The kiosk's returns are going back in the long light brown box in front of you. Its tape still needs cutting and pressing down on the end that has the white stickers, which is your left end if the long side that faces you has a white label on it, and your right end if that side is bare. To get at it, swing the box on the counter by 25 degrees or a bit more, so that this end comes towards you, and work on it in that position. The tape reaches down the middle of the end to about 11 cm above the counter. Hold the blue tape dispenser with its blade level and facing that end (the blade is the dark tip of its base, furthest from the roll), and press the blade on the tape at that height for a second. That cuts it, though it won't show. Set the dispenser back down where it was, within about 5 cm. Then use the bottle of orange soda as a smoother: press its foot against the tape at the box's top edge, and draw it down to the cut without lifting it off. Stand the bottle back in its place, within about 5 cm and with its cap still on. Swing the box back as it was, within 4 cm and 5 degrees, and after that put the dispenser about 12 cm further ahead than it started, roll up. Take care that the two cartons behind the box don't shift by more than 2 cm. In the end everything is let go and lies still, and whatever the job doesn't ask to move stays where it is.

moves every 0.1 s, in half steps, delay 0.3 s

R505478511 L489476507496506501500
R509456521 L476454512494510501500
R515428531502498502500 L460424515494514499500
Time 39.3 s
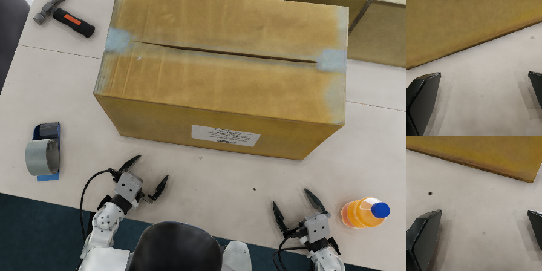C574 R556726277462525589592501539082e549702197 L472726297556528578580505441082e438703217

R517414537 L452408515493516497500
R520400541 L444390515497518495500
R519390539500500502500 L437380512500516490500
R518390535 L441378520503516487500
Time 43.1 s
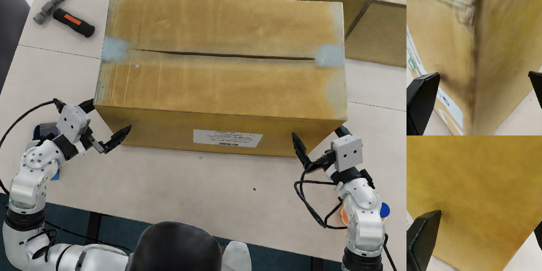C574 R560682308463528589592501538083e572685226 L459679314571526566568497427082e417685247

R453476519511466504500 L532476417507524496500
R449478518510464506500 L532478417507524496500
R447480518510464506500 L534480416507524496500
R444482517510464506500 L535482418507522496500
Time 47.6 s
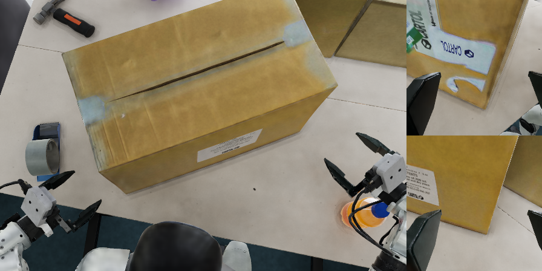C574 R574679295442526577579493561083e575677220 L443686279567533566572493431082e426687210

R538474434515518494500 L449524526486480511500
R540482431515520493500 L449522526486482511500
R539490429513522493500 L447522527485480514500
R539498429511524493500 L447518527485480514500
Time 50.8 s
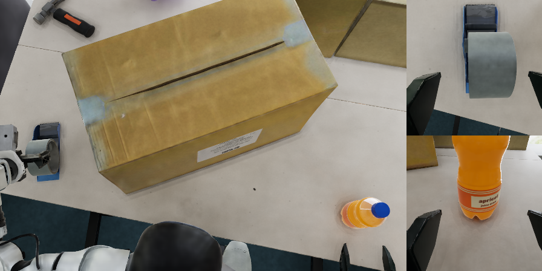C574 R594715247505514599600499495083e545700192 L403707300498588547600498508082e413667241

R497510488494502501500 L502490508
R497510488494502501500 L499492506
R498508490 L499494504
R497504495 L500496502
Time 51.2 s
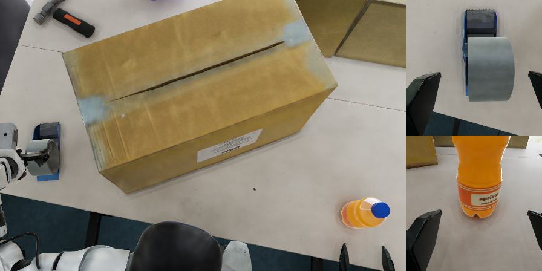C574 R594715247505515599600500495083e545700192 L403706301497587548600498509082e413667242

R499504496
hold
hold
hold
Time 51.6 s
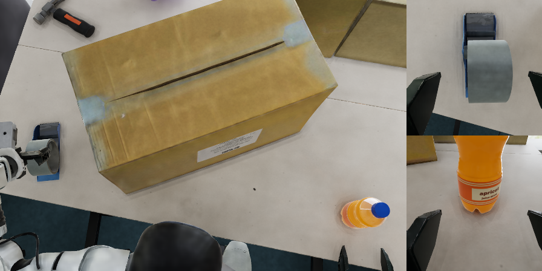C574 R593716246506517598600500494083e545700191 L403705301497587549600499509082e413667242

hold
L501520512
L499538525500498498500
L498554529
L496554526
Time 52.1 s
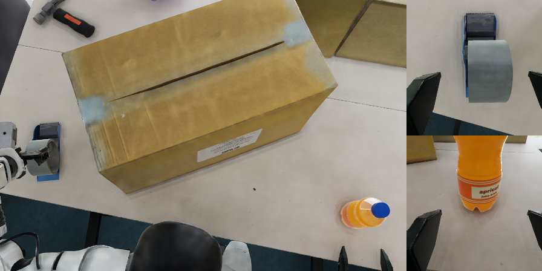C574 R593717246506518598600500494083e545700191 L403705301497587550600499509082e413667242

L496546517
L497538513
L498532511
L498526511
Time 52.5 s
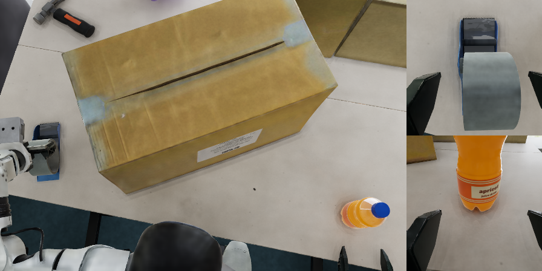C574 R594717246506518598600500494083e545700191 L404713307497587550600498509082e413668245

L496522509
L497518505
L497516505
L497514507
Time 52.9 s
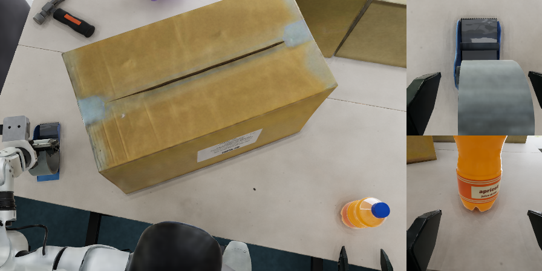C574 R594717246506518598600500494083e545700191 L404718309497587550600498509082e414669248

L497516507
L497512503
L496508501498500502460
L496506499498500502460
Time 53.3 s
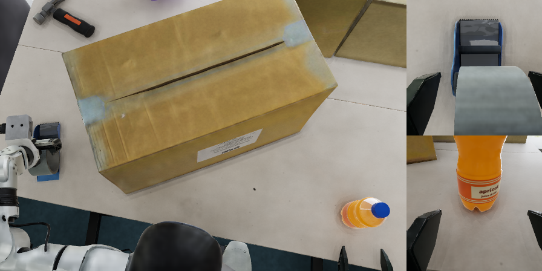C574 R594717246506517598600500494083e545700191 L404720310498587550600497509082e414669249

L496502501500500502460
L500502500500500500460
L500502500500500500460
L498502498500500500460
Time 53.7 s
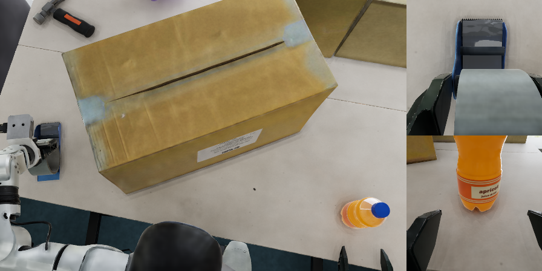C574 R594717246506517598600500494083e545700191 L404721311497587549600498509057e414670250

L502484498500504500490
L503464497502508500490
L511450495502524502490
L521438503508540500490
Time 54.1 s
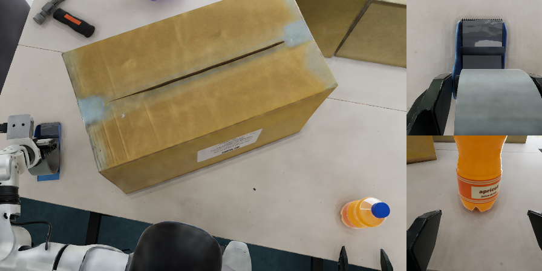C574 R594717246506517598600500494083e545700191 L404721311497587549600498509057e414669250

L524442507513548501490
L527448508515548501490
L527454510515550501490
L526460504513550501490
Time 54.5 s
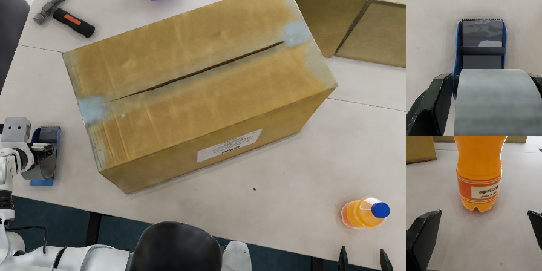C574 R594717246506518598600500494083e545700191 L404716307505588547600497495057e414665247

L525464501513550501490
L526466496514548499490
L531464491511548502490
L538460485509550502490
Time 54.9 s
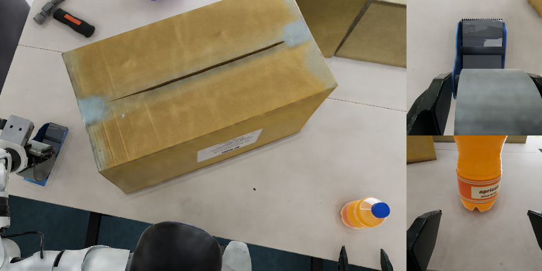C574 R594717246506518598600500494083e545700191 L408710306519585548594498466057e413664244

L543456482505550503490
L545454480505548503490
L547454481503548503490
L547456483503548503490
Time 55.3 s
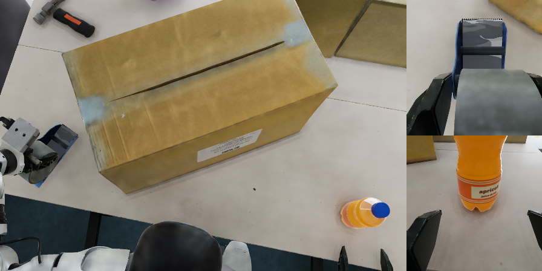C574 R594717246506518598600500494083e545700191 L414705303533584544580499441057e413663241

L548460495503548503490
L548462503503548503490
L540470511502538502490
L526478515504526501490
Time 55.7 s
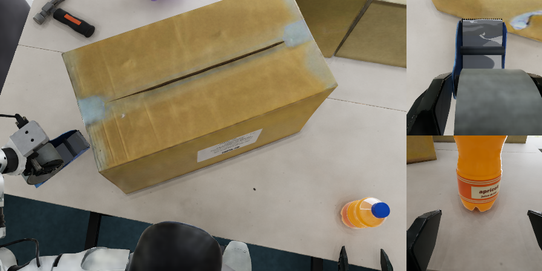C574 R594717246506518598600500494083e545700191 L422699299543584532560500420057e413662241

L517486512504516499490
L516492509502508498490
L516494509
L519494510
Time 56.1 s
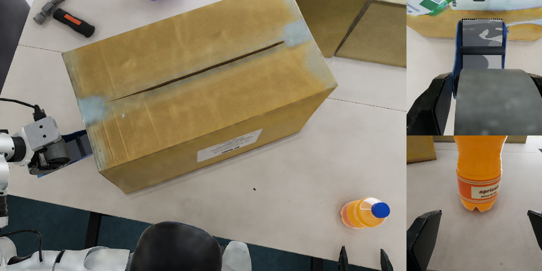C574 R594717246506518598600500494083e545700191 L428695300546586522540502408057e414659245

L521494510
L521494512
L517492511
L514492509
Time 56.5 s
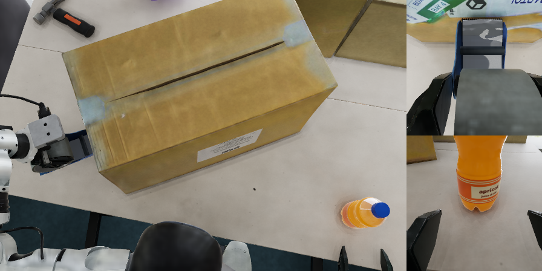C574 R594717246506518598600500494083e545700191 L430695301547586520538501407057e414658246

L514492509505502497490
L514492509505502497490
L514492509505504497490
L514492509505504497490
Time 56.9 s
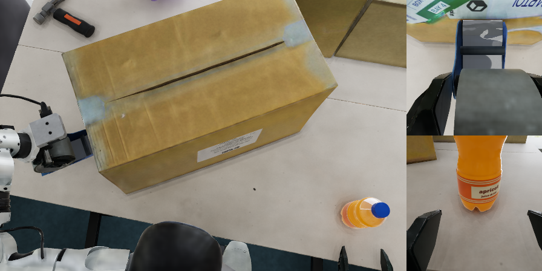C574 R594717246506518598600500494083e545700191 L430695301547586520540500408057e414658247

L514490509505504497490
L514490509505504497490
L515490511505504497490
L514490509505502497490
L514492509507502496490
L514492509507502496490
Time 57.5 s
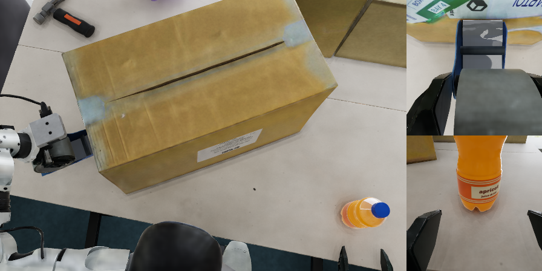C574 R594717246506518598600500494083e545700191 L430695301547586520540500408057e414658247

L515490511507504496490
L515490511505504497490
L515490511505504497490
L514490509505504497490
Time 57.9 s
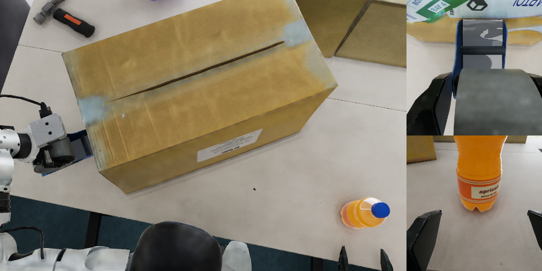C574 R594717246506518598600500494083e545700191 L430695301547586520540500408057e414658247

L514490509507504496490
L514490509507504496490
L515490511507504496490
L515490511507504496490
